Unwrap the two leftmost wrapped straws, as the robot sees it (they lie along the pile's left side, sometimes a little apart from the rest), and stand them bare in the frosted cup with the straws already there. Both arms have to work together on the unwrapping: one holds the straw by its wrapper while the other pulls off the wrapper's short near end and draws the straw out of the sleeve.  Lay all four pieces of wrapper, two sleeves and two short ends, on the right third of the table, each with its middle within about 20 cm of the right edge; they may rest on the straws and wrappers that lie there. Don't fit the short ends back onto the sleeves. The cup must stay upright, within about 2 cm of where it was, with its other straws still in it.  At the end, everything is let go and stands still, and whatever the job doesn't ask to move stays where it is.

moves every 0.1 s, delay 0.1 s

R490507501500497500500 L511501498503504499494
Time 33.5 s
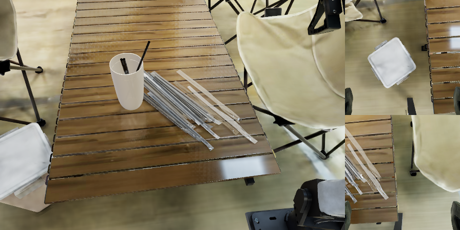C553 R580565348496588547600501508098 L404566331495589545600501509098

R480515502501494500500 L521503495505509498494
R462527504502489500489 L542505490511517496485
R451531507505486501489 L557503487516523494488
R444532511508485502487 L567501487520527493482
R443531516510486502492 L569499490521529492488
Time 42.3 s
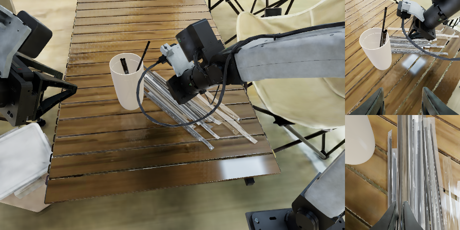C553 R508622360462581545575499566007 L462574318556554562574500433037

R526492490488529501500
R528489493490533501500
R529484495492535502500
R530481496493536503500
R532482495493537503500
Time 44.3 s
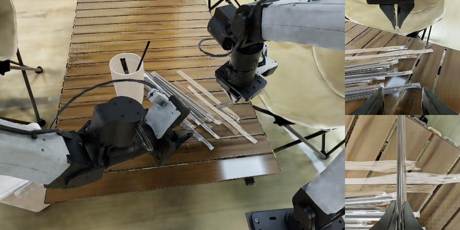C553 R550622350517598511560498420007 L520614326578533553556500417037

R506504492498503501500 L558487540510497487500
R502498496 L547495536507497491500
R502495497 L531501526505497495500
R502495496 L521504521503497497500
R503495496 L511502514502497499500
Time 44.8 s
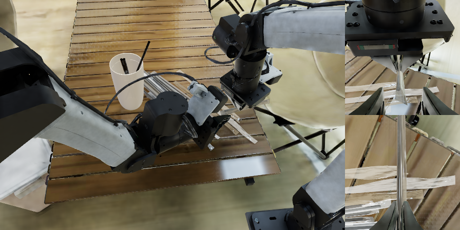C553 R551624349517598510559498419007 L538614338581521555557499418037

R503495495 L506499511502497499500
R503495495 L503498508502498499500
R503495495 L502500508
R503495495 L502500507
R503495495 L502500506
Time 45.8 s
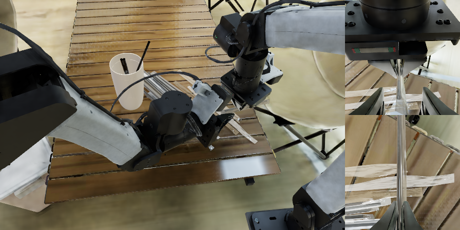C553 R551624348516598510559498419007 L539614338581519556557499418037

R502499499 L502501505
R502499499 L501500505
R501499499 L500499504
R501499499 L500499503
R501499499 L500499503
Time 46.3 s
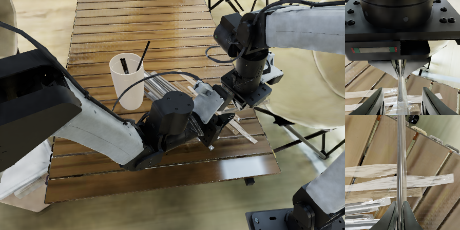C553 R551624348517598509559498419007 L540614339580519556557500418037

R501499499 L499500503
R501499499 L499500502
R501499499
R501499499
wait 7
L500503500500500500495
L499506499500500500495
L499506499500500500495
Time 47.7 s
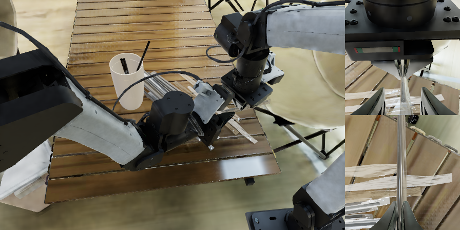C553 R552623348517598509559498419007 L540615340580519557558500418033

L499504499500500500495
L499502499500500500495
L499501498500500500495
L499502498499500501495
L499502498499500501495
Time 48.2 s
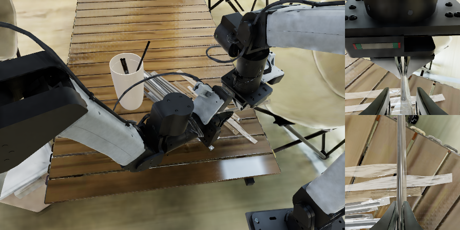C553 R552623348517598509559498419007 L540615340580518557558500418025

L499503498499500501495
L499502498499500501495
L499503498499500501495
L499503498499500501495
L499503498499500501495
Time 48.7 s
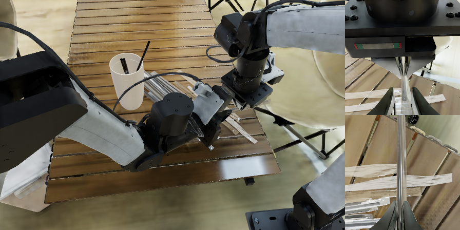C553 R552623348517598509559498419007 L540615340580518557558500419016

L499503497499500501495
L499502497499500501495
L499503497499500501495
L499503497499500501495
L499502498499500501495
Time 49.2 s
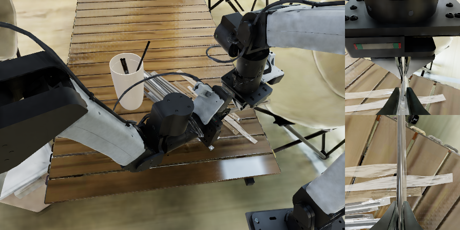C553 R551623348516598510558498419007 L540615340580518557558500419007

L499503498499500501495
L499503498499500501495
L499502498499500501495
L494497495499500501508
L490492492
L483485487
L477479483
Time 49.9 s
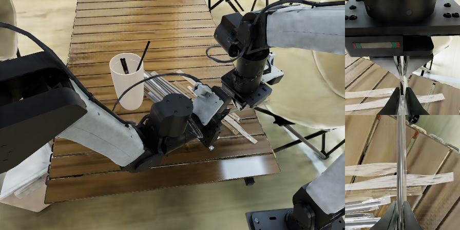C553 R551624348515598509558499419007 L538615339580518557558500419007

R503499501 L476476482
R503499501 L477478482
R502499501 L481499485
R502499501 L484520487
R501499502 L494538488499500500500
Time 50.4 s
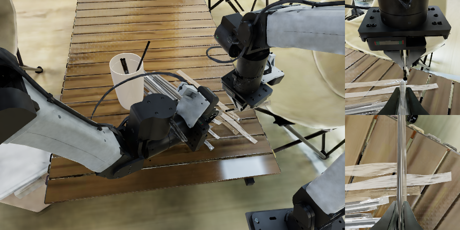C553 R552624347516598508558497419007 L530612333579519558559501419007

R500499503 L503547489499500501500
R500499503 L517544490497501503500
R499499503 L527534490496501504500
R499499503 L533519494496500502500
R499499503 L532515496496500503500
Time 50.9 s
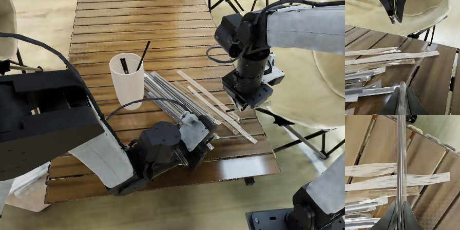C553 R552624347516598508558497419007 L534630331578526556558502419007

R499499503 L521519496495499505500
R499499503 L512523496494499506500
R499499503 L504519496494499505514
R499499503 L502513496495499504513
R499499503 L501508496496499502508
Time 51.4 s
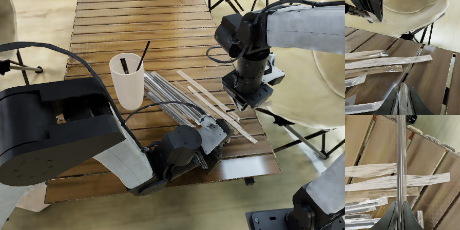C553 R552623347517598508558497419007 L541634330577529556558502419015

R499499503 L502505496497500502500
R499499503 L502504496
R499500502 L502505496
R499500502 L499495498498500500500
R499500502 L497487499499500499500
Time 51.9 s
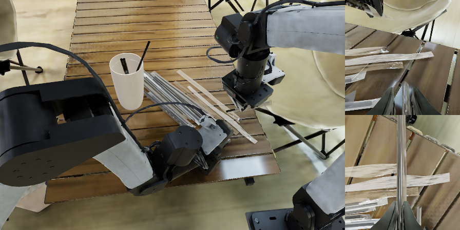C553 R552623347517598509558497419007 L541635330577531556559502419019

L491471503501500497500
L487455505502501495500
L483440508503501493507
L484433510504501491507
L494448512504503493500
L503468513503504495500
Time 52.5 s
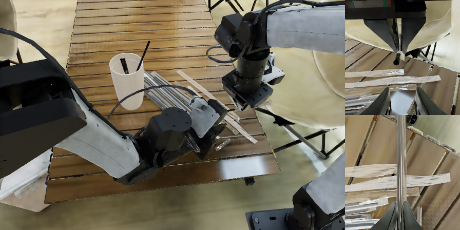C553 R552623347517598509558497419007 L536618335577522560561501421025

L513494513501504499495
L521507513500504500495
L521516508499504502495
L515520504498504503500
L508511500498503502500
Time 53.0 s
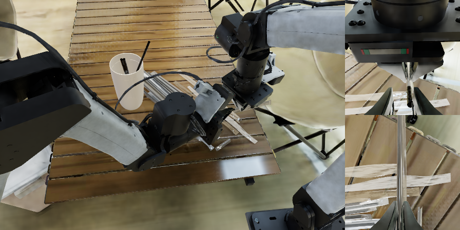C553 R552623348517598509558497419007 L541617341578518559560501420020

L505502499
L504499498
L503500498
L503500498
L503500498
L503500498
L503500498
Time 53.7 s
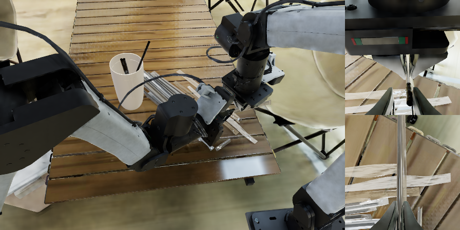C553 R552623348517598509558497419007 L541617342579518559560501420020

L503501498
L502501499
hold
hold
hold
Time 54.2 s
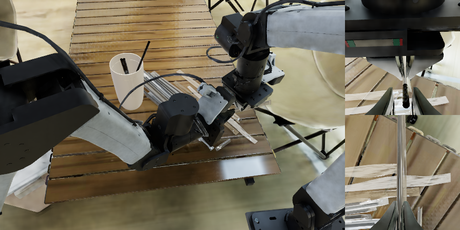C553 R552623348517598509558497419007 L542618341580519557558500419020

L501500498500500500495
L501500497500500500495
L501500497500500500495
L501500497500500500495
L501500497500500500495
L501500497500500500495
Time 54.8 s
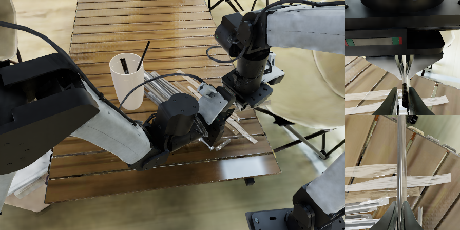C553 R552623348517598509558497419007 L542618341580519557558500419010

L500500499500500500495
L500500500500499500495
hold
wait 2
L494494496500500500508
L489488492
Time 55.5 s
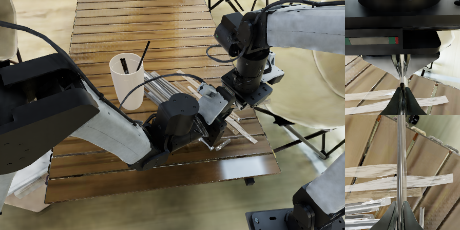C553 R552623348516598510558498419007 L542618341580519557558500419004

L476478483
L465468475
L456462469
L453459466
L451458465
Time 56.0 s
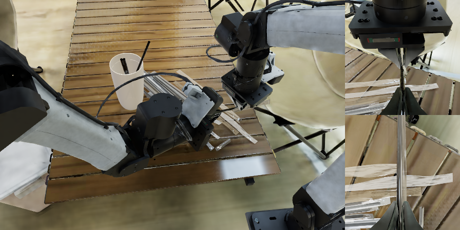C553 R551623348516598509558498419007 L529610332580521557558501419004

L450457465
L450458465501499497500
L449461465
L448461466
L446461466
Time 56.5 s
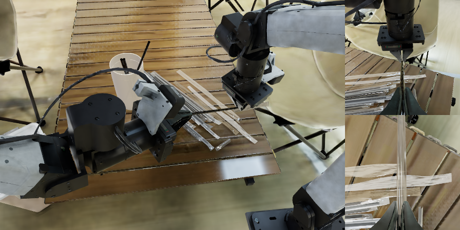C553 R552623348517598509559498419007 L512594319580518557558501418004

L446459479498496502500
L446464491495493506500
R499501506503494499500 L450469506492490510500
R499502512505488498500 L452465516491487511500
R499503522509478496500 L452463519491487510500
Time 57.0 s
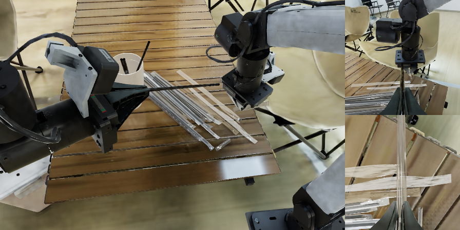C553 R552623349517598511561499421007 L490566315576513564565500424004

R498505529513470494500 L453463517491488510500
R498506534515464493500 L453462515491489509500
R497504539517461493500 L455460513492490508500
R495499543519459494500 L460463517488490510500
R494496546521458495500 L464467522484489512500
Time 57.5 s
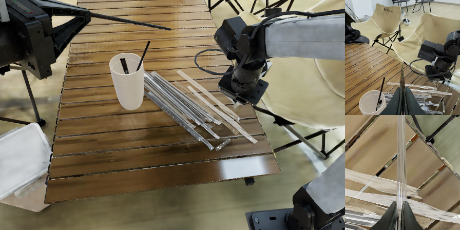C553 R552628358516594529587501450007 L471541325560519578579500439004

R492493545522457495500 L477482532477491516500
R490492543523457495500 L488501539470493519500
R486492540523456496500 L496519534469495520500
R484492537523456497500 L497527525470497518500
R483503536519467500500 L494527508476498514500
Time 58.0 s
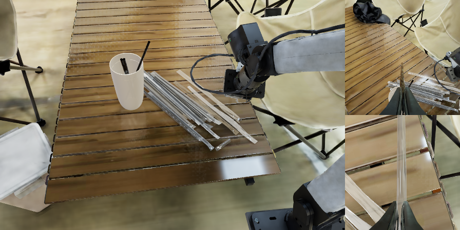C553 R554632369506588548600498491007 L468531344544546577587500450004

R483514535515477502500 L490515499483498510500
R483520528510486503500 L491510492489499506500
R486521517507491504500 L492508491493500504500
R488508510506494504500 L493509493495500503500
R489500508506495505500 L495506495497500502500
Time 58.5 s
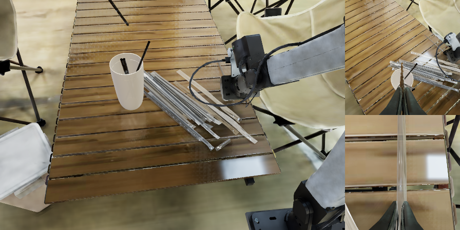C553 R552640377497582557599496511007 L467536346537563568588500452004

R490498506504496504500 L496503497
R491498504503496504500 L497501498
R492500502502496504500 L497501498
R492500502502496504500 L497500498
R492500502502497504500 L497500498
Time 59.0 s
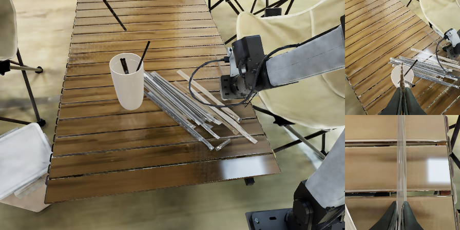C553 R551640378496581558599496513007 L467537345537564567588500452004

R492500502502497504500 L497500499
R493500502502497504500 L497500499
R493500502502497504500 L497500499
R493500502502497504500 L497500499
R493500502502497504500 L497500499
R493500502502497504500 L497500499
R494500501502497503500 L497500499
R495500501501498502500 L497500499
R497499501 L497500499
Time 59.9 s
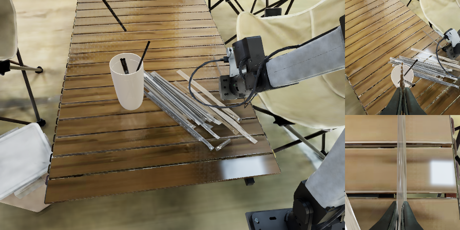C553 R550640378493580559599498515007 L466537345537564567588500452004

R498499501 L498500498
R498499501 L499500498
R499499501 L500500498
R499499501 L500499498
L500499498
L500499498
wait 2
L500499498
R499499501501500500514 L501508500498500501500
R499500501501500500510 L503517502496500502500
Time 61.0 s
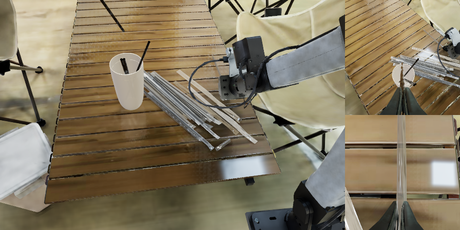C553 R550640378492580559599499515009 L466537345536565567588501452004

R499500501500500500505 L506535506492500504500
L508549509489500506500
R500488499 L511553514489500506500
R500475499 L512552518490500505500
R494452495 L514553523491499505500
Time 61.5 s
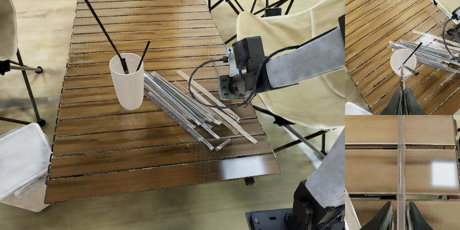C553 R550640378492581559599499515017 L467552347531576558588501452004

R487430494 L515555524491499505500
R475436485500491500500 L515555523492500504500
R466458474495482498500 L514555522493500504500
R456486457488475494500 L512548518495499503500
R448499448485470492500 L511542516496499502500
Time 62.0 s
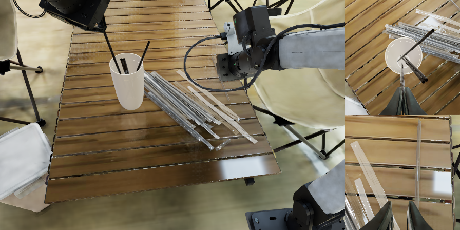C553 R540620375485580558596499528017 L471576355524586545588500452004

R440495445486468493500 L508531513
R440490448488467494500 L507523510499500501500
R447494454490471495500 L505515507500500500516
R454502458490475495500 L504510504500500500516
R464520465491484495500 L501498499499500500510
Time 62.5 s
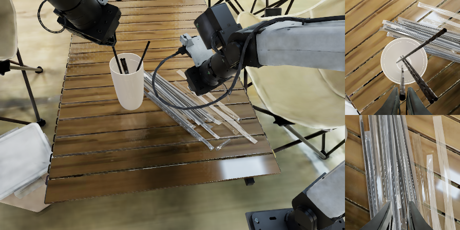C553 R516619358470587538577498564017 L473583358524587544588500452019

R471531471493491496500 L500486495
R480528480496497497500 L495476480501501499500
R487523488 L491470465504503497500
R493512495 L485481447509507493508
R497504499 L483486437516511488508
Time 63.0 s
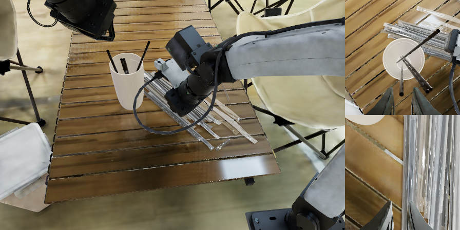C553 R508629350470591529571500571017 L470577351526585546587500451023

L485491433521513485509
L490488439526515482505
R501501497 L496487451525514482507
R501501497 L499488459523513484500
R501501497 L503489473517510488500
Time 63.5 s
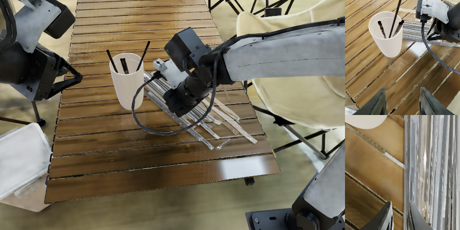C553 R507629350470590530571501570017 L461576325545567559580499440034

R502501497 L504493482512508491500
R502501498 L506495492508506494500
R502501497 L506498498504504496500
R501501498 L506499500502503498500
R501501498 L506499501502502498500
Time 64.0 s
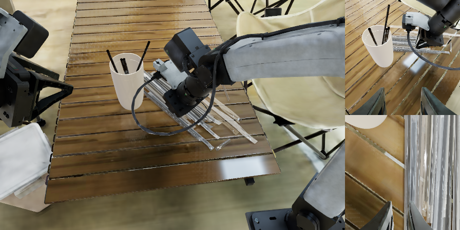C553 R507629350470590530571501570017 L461574318555555563575500434035

R501501498 L505499501502502498500
R501501498 L504500501502502498500
R501501498 L504500501
R501500498 L504501501
R502500498 L504501501
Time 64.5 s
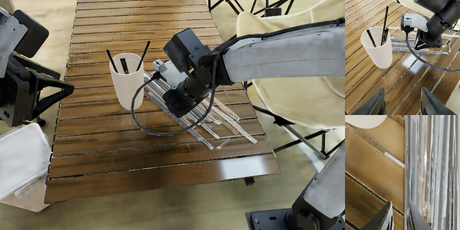C553 R507629350470590531572500570017 L461573318556554563575500433035

R502500498 L503501501
R502501498 L503501501
R502501498 L503501501
R502500498 L503501501
R502500499 L503501501
L503501501
L503501501
R501500498 L503501502
L503501501
L502500501
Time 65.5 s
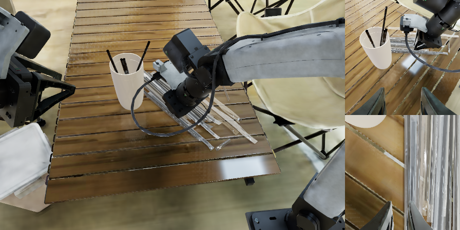C553 R507629350471591531572500569017 L461574318556554562574500433035

L502499501
hold
hold
hold
hold
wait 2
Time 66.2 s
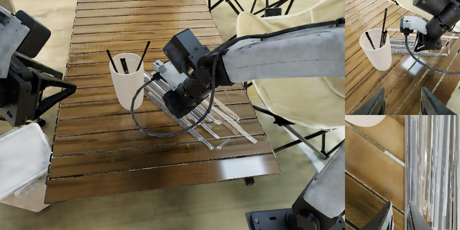C553 R507629350471591530572500569017 L462574318557553563574500433035

hold
hold
R500502501501500501508
R499505501501500501508
R498506502501500501505
R495505505
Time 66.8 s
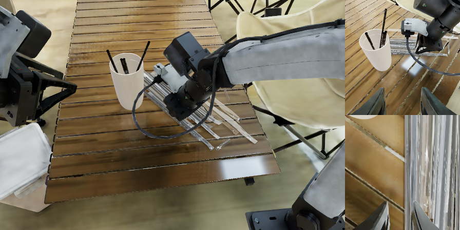C553 R508631348472592529572500569024 L462574318557553563574500433035

R494506506
R495509505
R496511504
R497511503
R497510503
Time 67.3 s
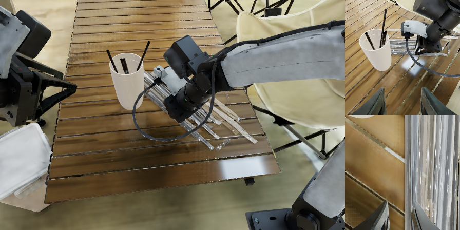C553 R508633349472591530572500569025 L462574318557553563574500433035

R497510503
R496511504
R496510504
R496510504
R497510503
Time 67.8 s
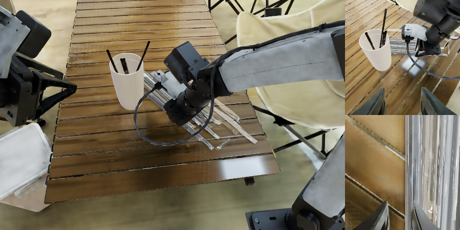C553 R508637348472591530572500569025 L462574318557553563574500433035

R497510504
R497511503
R497511503
R497510504
R497510504
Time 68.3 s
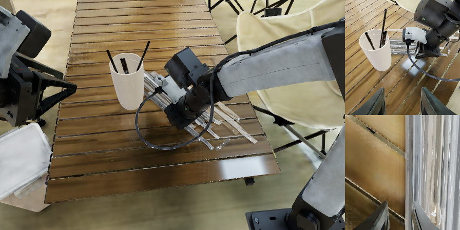C553 R509640348472591530572500569025 L462574318557553563574500433035

R497511504
R497512503
R497512503
R498512502
R500515500
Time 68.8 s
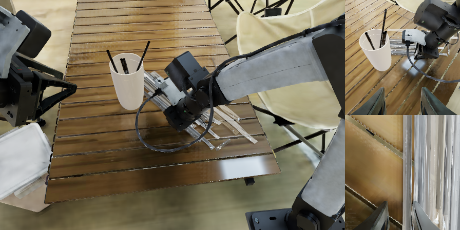C553 R508641349470590531572500569025 L462574318557553563574500433035

R501517499
R500500500500500500500
R500500500500500500500
hold
hold
